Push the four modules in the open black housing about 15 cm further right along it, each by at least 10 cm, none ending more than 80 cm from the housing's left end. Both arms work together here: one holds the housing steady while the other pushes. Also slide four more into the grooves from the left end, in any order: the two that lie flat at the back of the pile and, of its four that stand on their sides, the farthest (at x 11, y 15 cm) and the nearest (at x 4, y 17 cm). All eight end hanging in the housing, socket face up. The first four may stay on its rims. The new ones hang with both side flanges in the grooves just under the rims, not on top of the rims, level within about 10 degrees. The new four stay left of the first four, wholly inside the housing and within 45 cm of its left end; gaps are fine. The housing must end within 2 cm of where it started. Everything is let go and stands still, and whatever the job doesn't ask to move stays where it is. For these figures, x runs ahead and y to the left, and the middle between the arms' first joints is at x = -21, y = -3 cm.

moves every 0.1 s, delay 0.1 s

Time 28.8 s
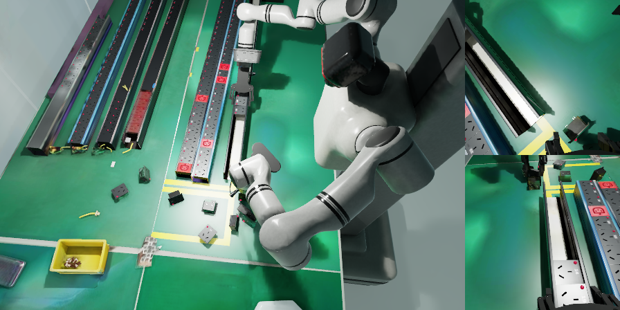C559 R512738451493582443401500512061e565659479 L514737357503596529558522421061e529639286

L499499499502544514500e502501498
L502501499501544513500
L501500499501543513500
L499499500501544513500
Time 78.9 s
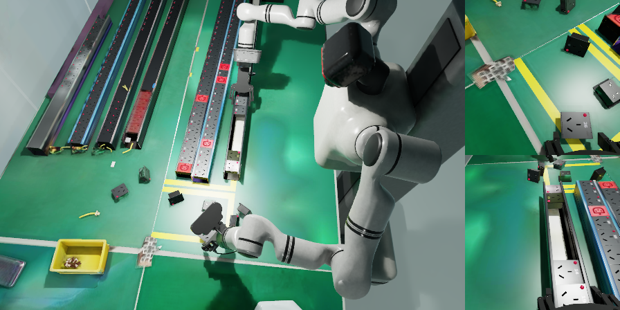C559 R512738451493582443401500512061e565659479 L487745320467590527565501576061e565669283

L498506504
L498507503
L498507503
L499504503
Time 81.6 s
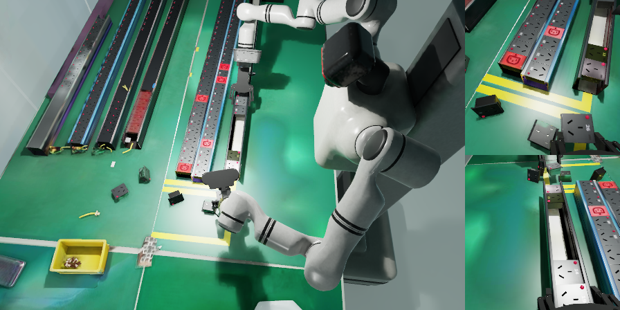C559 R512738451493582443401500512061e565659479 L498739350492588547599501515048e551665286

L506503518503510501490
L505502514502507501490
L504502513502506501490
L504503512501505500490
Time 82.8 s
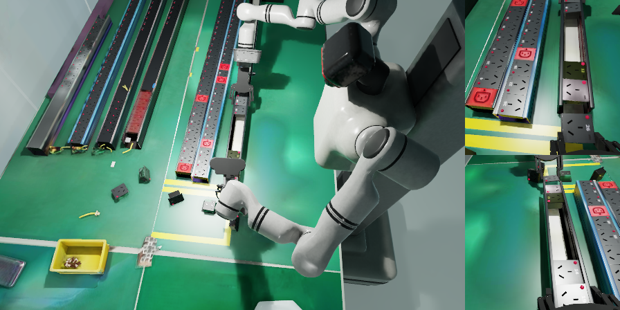C559 R512738451493582443401500512061e565659479 L502741363499585552600503496048e547667292

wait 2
L500499501500500499490
L500498503501500497490
L501498504
L501498505
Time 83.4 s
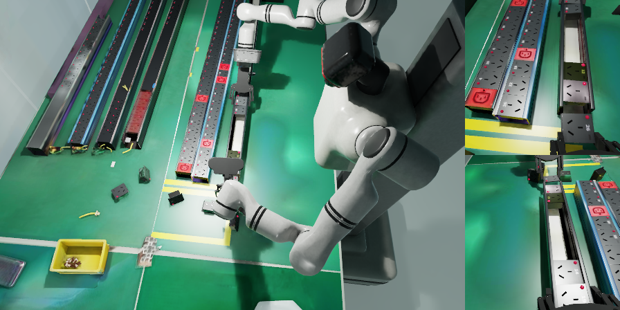C559 R512738451493582443401500512061e565659479 L502741364501585553600501496048e546667293

L501499505
L501499506
L501500504
L501501502
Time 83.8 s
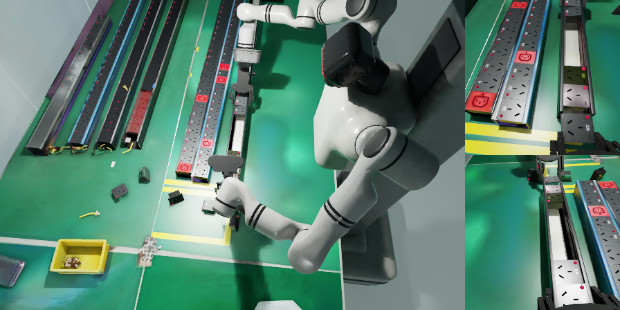C559 R512738451493582443401500512061e565659479 L502741366502585553600501496048e546667294

L501501501
L501502501
L501502500
L501502500
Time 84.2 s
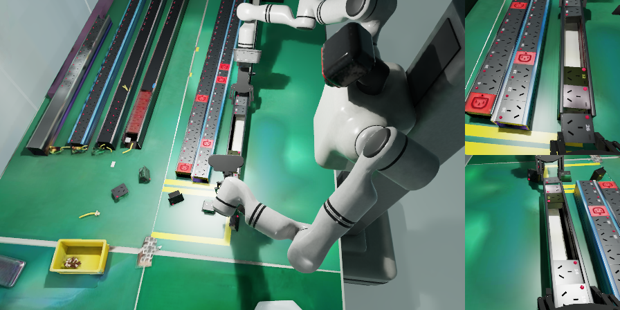C559 R512738451493582443401500512061e565659479 L502741366501585553600501496048e546667294

L502500501499500500490
L502499501498501501490
L502499502498502500490
L502499502499502498490
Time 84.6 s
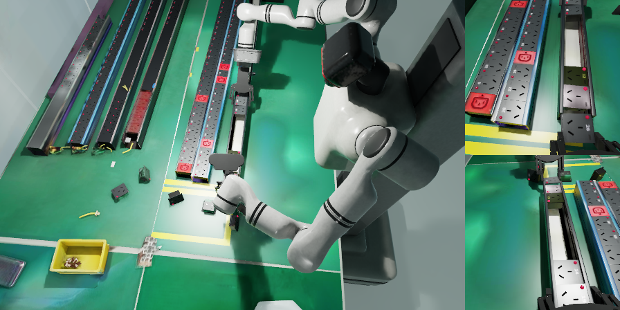C559 R512738451493582443401500512061e565659479 L502741366501586551600502496048e545667294

L503500502
L503500503501501497490
L503499503500501497490
L503498503498501497490
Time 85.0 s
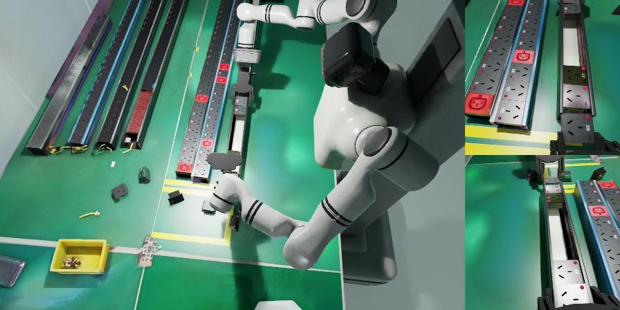C559 R512738451493582443401500512061e565659479 L502741366504586551600499494048e543666295

L501498503498502500490
L500498503498504502490
L500498504498504502490
L499498503498503501490
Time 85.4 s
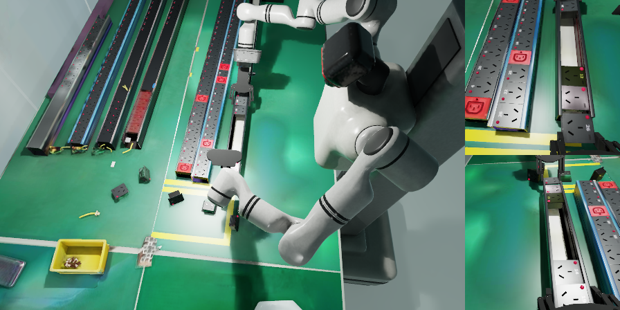C559 R512738451493582443401500512061e565659479 L502741367505588547600499491048e541665297

L499498503
L500499502
L500499502
L500499502
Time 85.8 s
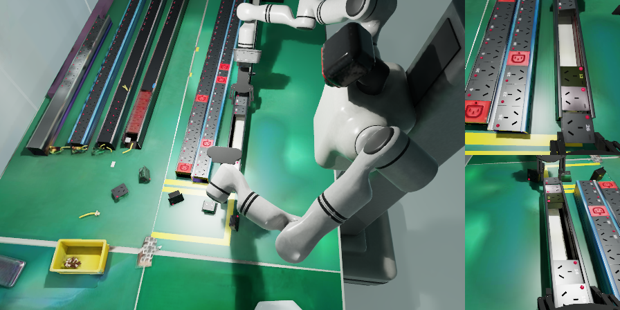C559 R512738451493582443401500512061e565659479 L502741367506589546599499489048e540665298

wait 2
L500498504499501500508
L500497507498501500500
L500498507
L500499506
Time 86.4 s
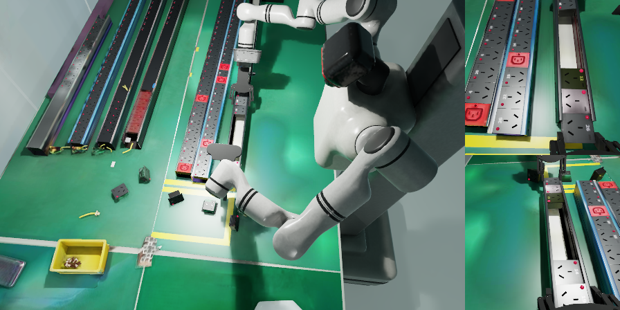C559 R512738451493582443401500512061e565659479 L502740369506590544599499488049e538664299

L501499508
L501499510
L501499508
L500499504
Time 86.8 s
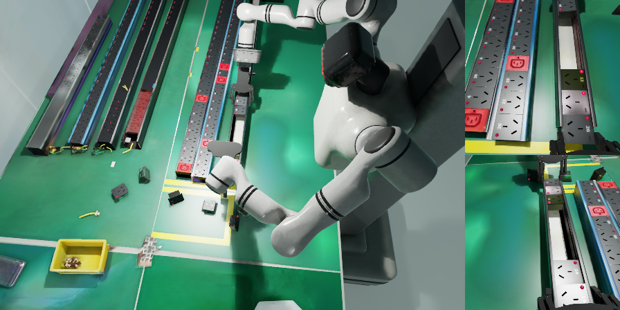C559 R512738451493582443401500512061e565659479 L502740371506590544599499488049e538665300

hold
hold
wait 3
L500499501500500500514
L500499501500500500511
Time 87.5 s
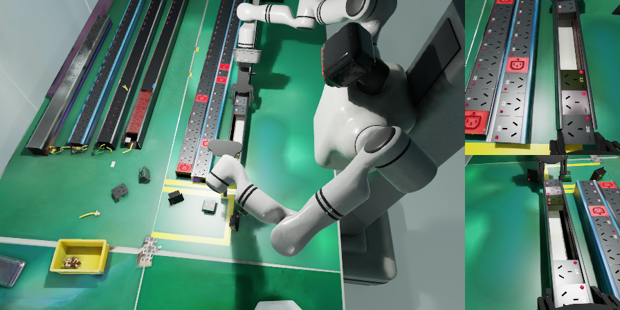C559 R512738451493582443401500512061e565659479 L502740372506589544599499488051e538665301

L500501499499500500506
L500501498
L500501498
L501501498
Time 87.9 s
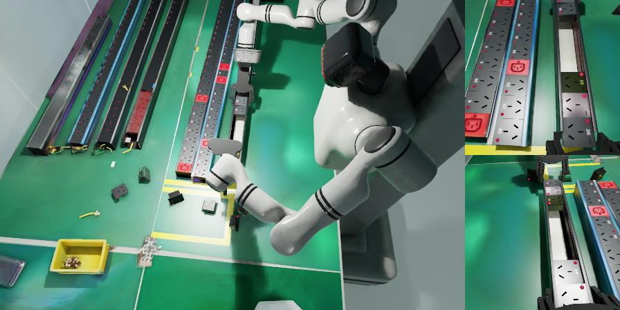C559 R512738451493582443401500512061e565659479 L502740372506589544599499488059e538665301

L499505488501500501500
L498508478502500502500
L497506482
L498501493
L499499498
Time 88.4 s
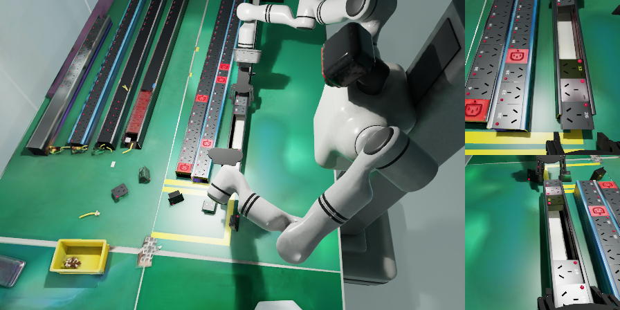C559 R512738451493582443401500512061e565659479 L502742366505589545599501487059e540665297

L499500498501500500460
L499499499501500500460
L499499499500499500465
L499500499500499500484
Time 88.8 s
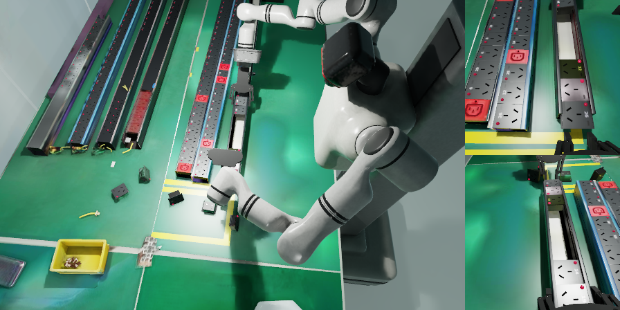C559 R512738451493582443401500512061e565659479 L502742366505589546599501487022e541665297

L499500499500500500494
hold
hold
hold
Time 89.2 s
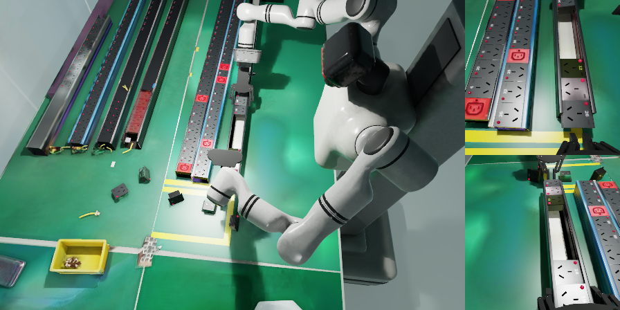C559 R512738451493582443401500512061e565659479 L501742366505589546599501488012e540665297

L501499507
L502499514
L503500517
L502500515
L503498517
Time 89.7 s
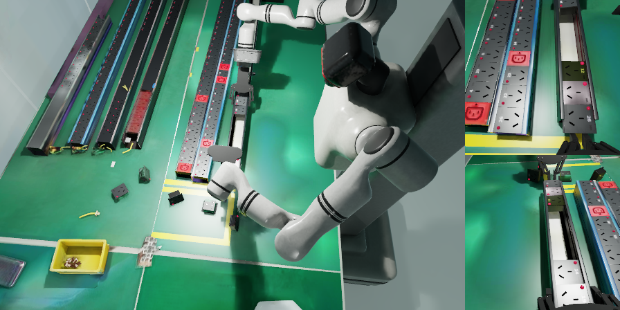C559 R512738451493582443401500512061e565659479 L501742369504589545599501488011e540665299

L504498513
L502499508
L502500508
L502500509
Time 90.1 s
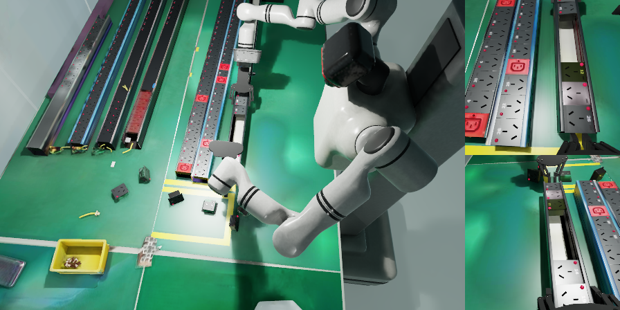C559 R512738451493582443401500512061e565659479 L502741373505589546599501488011e539666301

L502500509
L502500508
L502501505
L501501502
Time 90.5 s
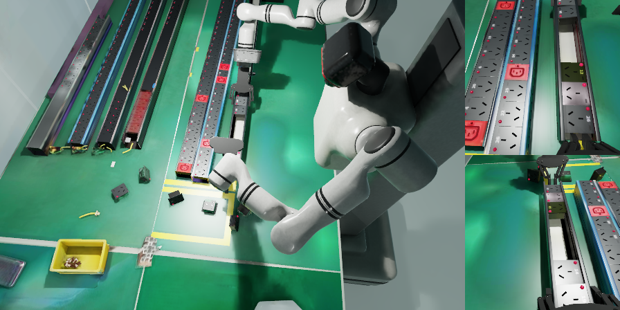C559 R512738451493582443401500512061e565659479 L503741376505589546599501488011e538666302

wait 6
L499493492498498501500
L498486483496496502500
L491485474491492504538
L486485470487488505538
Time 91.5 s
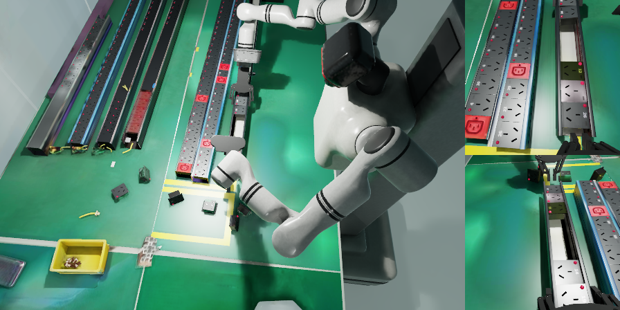C559 R512738451493582443401500512061e565659479 L502738372501591542600502493017e538665300

L481496470487488506525
L477507470488488507506
L486507481492492505500
L495501494500478496500
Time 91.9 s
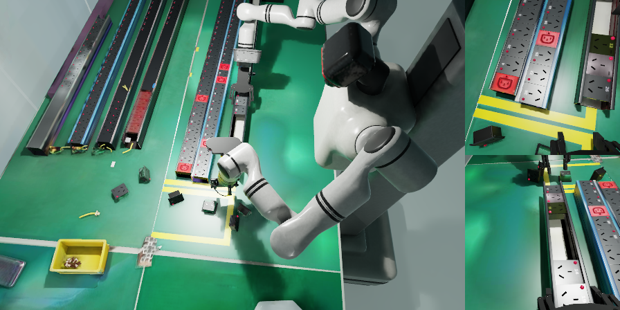C559 R512738451493582443401500512061e565659479 L495737361488596526599510509047e538663299

L500499500506460490500
L501501499506455489500
L503502500506455488500
L502501501507455488500
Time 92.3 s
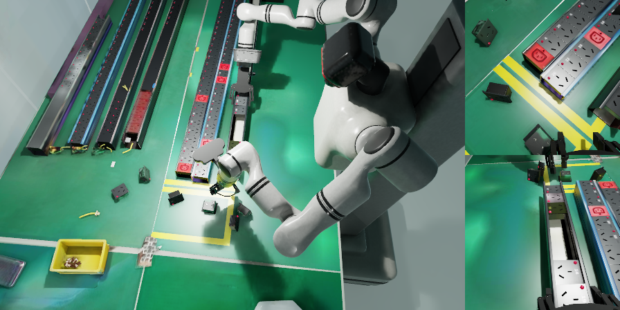C559 R512738451493582443401500512061e565659479 L494737360486596524578496563047e540667301

L502501500507455488500e505507508
L495505490500471496500e502502503
L487508481493487503500
L486507482493492504500
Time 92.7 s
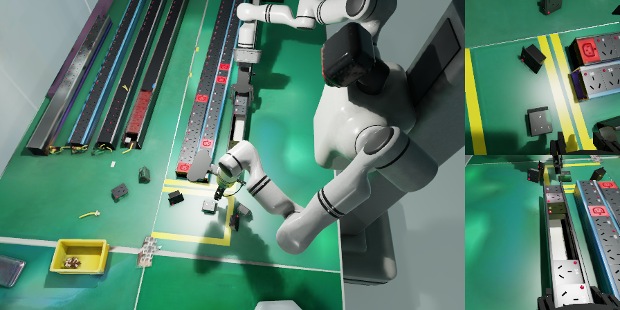C559 R512738451493582443401500512061e565659479 L492738358483596520535487593047e542669304

L492504491496496503500
L493503492497496503500
L493503491497495503500
L493503490497495502500
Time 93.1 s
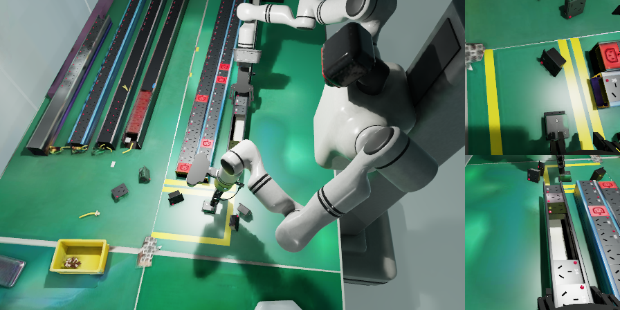C559 R512738451493582443401500512061e565659479 L488740353477597512528494596047e542670305

L495503493497497502500
L495503494497497502500
L495502495498497502500
L495502494498497502500e497496497
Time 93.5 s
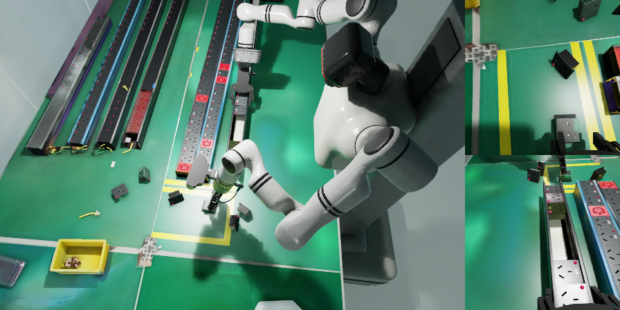C559 R512738451493582443401500512061e565659479 L486742350474596507524499597047e542670306

L496502494498497501500e496496497
L495500494
L497500496
L498500497
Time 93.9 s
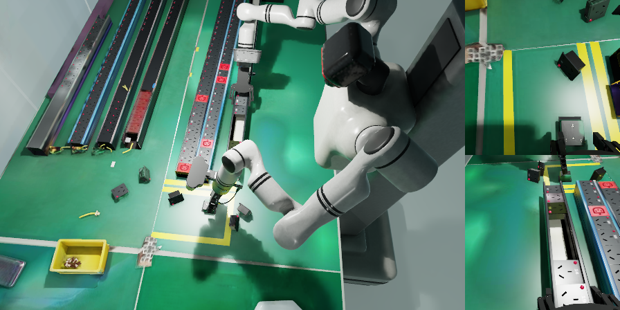C559 R512738451493582443401500512061e565659479 L485742349473596505521501598047e541670306

L499500498
L499500498
L499499498
L499499498
L499499498
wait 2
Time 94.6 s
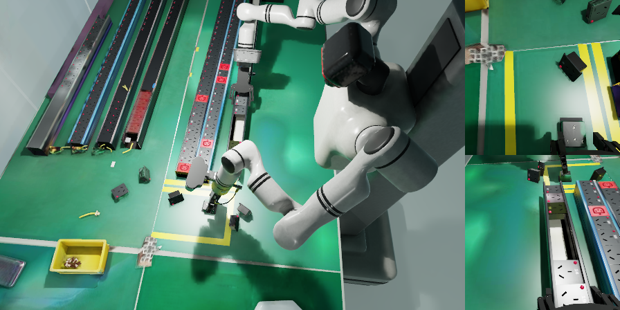C559 R512738451493582443401500512061e565659479 L485742349473596504521501598047e541670306

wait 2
L499506500500500502500
L498511500
L500510501
L499507501
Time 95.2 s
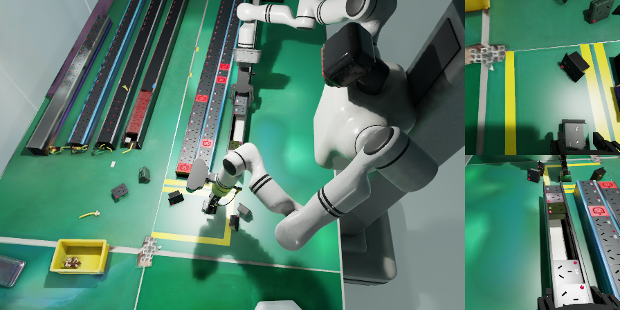C559 R512738451493582443401500512061e565659479 L484745348471596504520502598047e542670305

L499507501
L499507501
L499508501
L499508501
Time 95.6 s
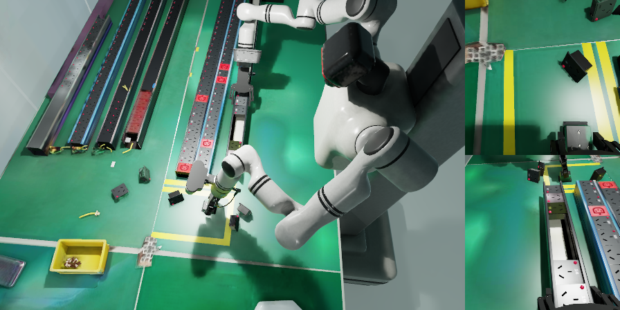C559 R512738451493582443401500512061e565659479 L483747348471596504520502598047e542671306

L499507502e498498497
L500505502500500501460e498497497
L498501500500500501460
L499500499500501500466
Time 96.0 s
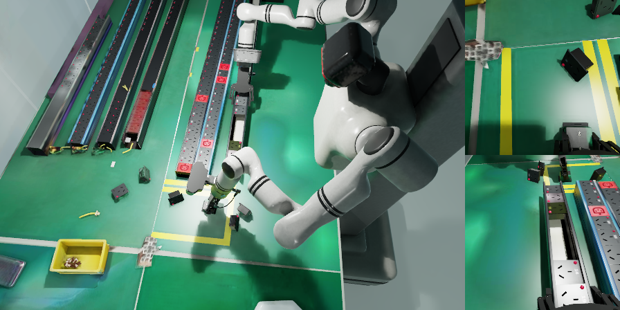C559 R512738451493582443401500512061e565659479 L483749349470595504520502598034e542670306

L500500500500500500467
L500500501500500500467
L500500501500500500467
hold
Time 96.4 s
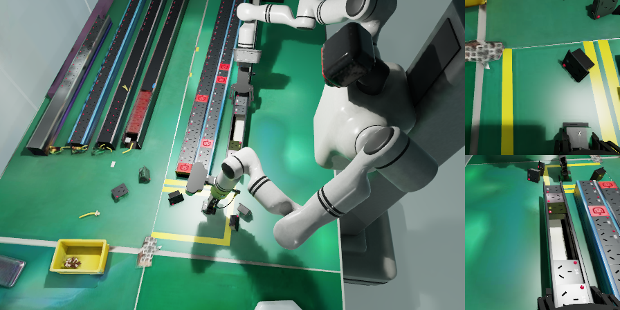C559 R512738451493582443401500512061e565659479 L483749348470595504520502598033e542670305

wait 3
L500493500501498500490
L500485500501496500490
L498488500500490500490
L498495500500484500490
L500499502500483501490
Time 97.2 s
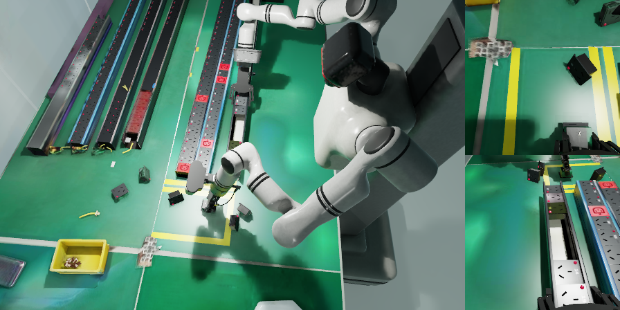C559 R512738451493582443401500512061e565659479 L483745348470595502508501600033e541670307

L500501502501483501490
L500504502501488501490e493496504
L500506502500493501490e491493499
L497502499500497501490
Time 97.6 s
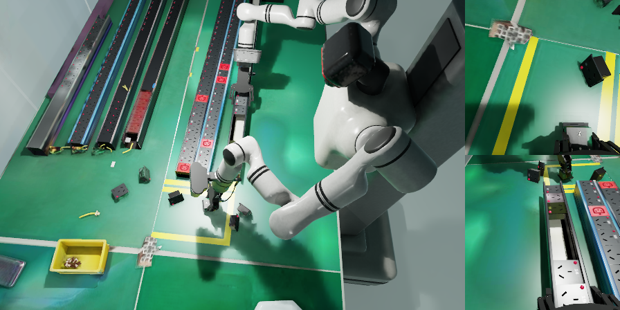C559 R512738451493582443401500512061e565659479 L483747349470595496486500599033e540670311

L498503499
L499505499
L500507498e496496498
L500504499e495496498
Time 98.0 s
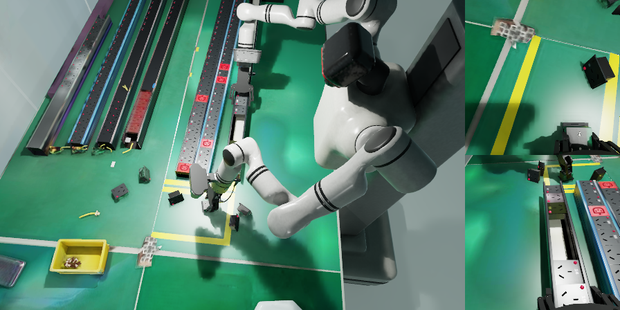C559 R512738451493582443401500512061e565659479 L483749349469595496485499599033e539669311

L497500498
L498500499
hold
hold
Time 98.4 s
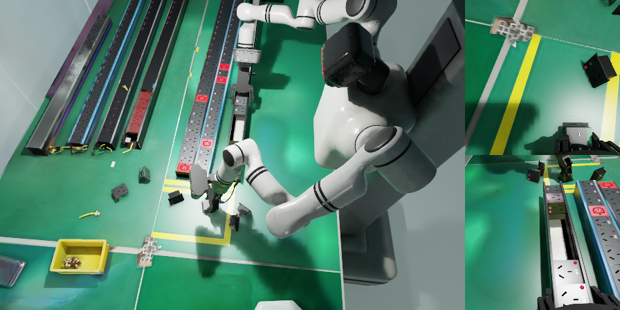C559 R512738451493582443401500512061e565659479 L483749349469595496485499599033e538668310

hold
L500500499500500500514
L500500499499500500512
L500500500499500500510
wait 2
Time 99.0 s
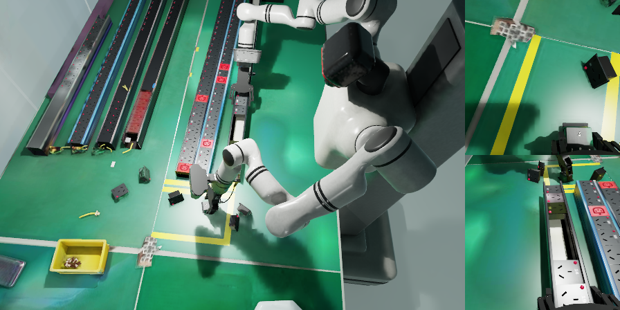C559 R512738451493582443401500512061e565659479 L482749349469595495485500599044e538668310

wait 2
L503490499502499499506
L506480498503499499506
L503486495509496498500
L501496495515493496500
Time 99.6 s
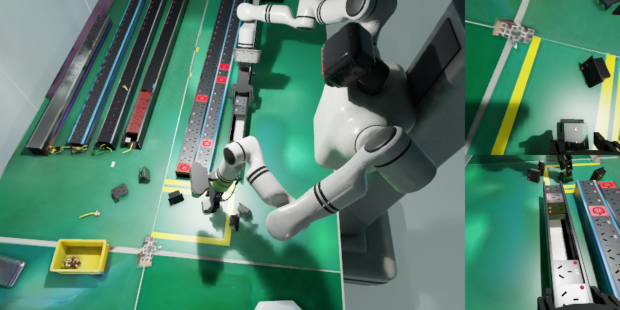C559 R512738451493582443401500512061e565659479 L484744350470595500484495599049e538668307

L500499493517491495500
L500499495517492495500
L500499494516492494500
L500500494516491493500
